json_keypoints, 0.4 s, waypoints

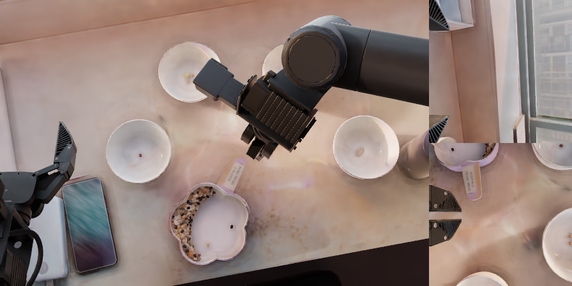R 395 -67 91, 1 0 -100, 69 -73 1, 11. L 474 296 211, 94 -14 -31, -15 -99 -1, 108. Camera 208 54 998, 22 -4 -98, -18 -98 0
{"right": {"points": [394.1, -67.1, 210.9, 384.1, -55.8, 90.8, 405.7, -78.7, 91.0]}, "left": {"points": [361.0, 312.9, 248.7, 464.1, 232.9, 210.3, 483.5, 359.5, 212.2]}}

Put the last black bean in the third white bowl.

{"right": {"points": [271.8, 6.5, 193.1, 259.3, 15.4, 73.1, 284.7, -2.7, 73.1]}, "left": {"points": [361.1, 312.8, 248.9, 464.1, 232.8, 210.4, 483.5, 359.3, 212.3]}}
